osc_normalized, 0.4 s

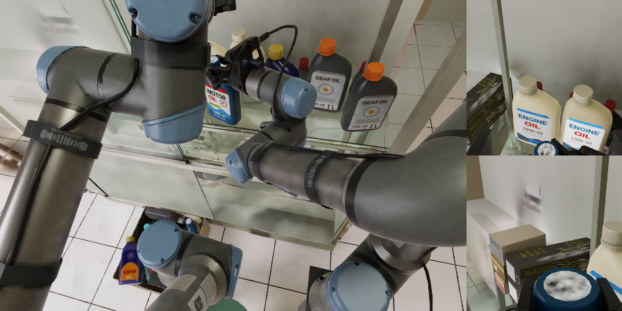R 456 198 613, 53 83 -19, 84 -54 0, 42. L 356 163 822, 82 29 -50, 34 -94 0, 77. Camera -131 -64 1102, 51 22 -83, 25 -96 -10

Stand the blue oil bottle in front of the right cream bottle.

[0.406, -0.052, -0.148, -0.075, -0.043, -0.039, 0.96, 0.000, 0.000, 0.000, 0.000, 0.000, 0.000, -0.74]
